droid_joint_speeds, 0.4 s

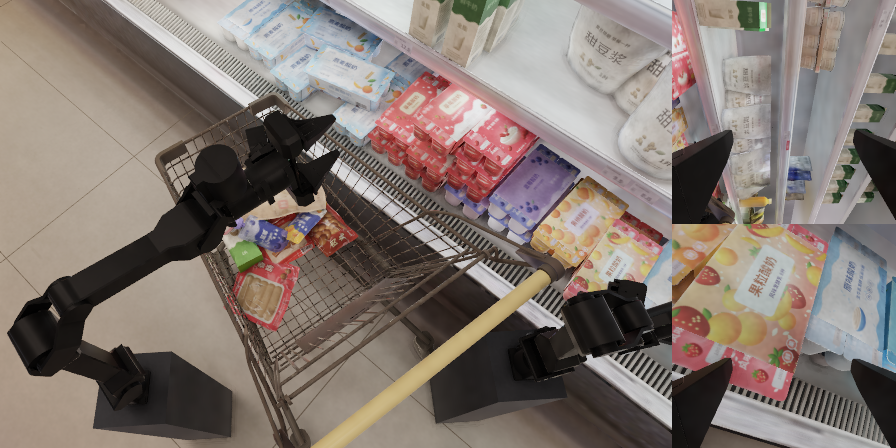R joints -80 76 11 15 -21 -52, 108 -647 176, 47 -52 -71, -43 -84 33, 85. L joints -53 90 80 13 5 -92, 293 -17 593, 53 -85 6, 0 7 100, 86. Camera -151 3 1206, 44 -3 -90, -6 -100 0

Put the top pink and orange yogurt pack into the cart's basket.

[-0.09, -0.09, 0.03, -0.19, -0.02, -0.23, 0.00, 0.00, 0.00, 0.00, 0.00, 0.00, 0.00, 0.00]
